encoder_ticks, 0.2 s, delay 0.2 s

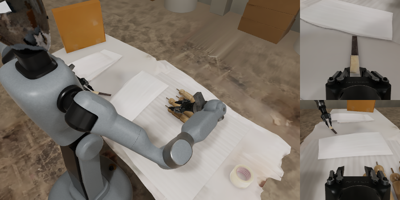R joints -29 41 -8 62 24 6 -84, 499 -252 167, 5 83 -56, 100 -6 0, 55. L joints 45 -5 48 -91 -47 -15 27, 330 342 24, 34 -60 -72, -86 -50 1, 26. Camera -172 -649 1077, 50 43 -75, 65 -76 -1
1719,2511,1962,2758,2320,2113,1096,55,2558,1995,2590,1012,1510,1883,2358,26

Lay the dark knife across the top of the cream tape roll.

1743,2502,1873,2823,2340,2071,1172,55,2471,1962,2514,945,1548,2019,2453,0
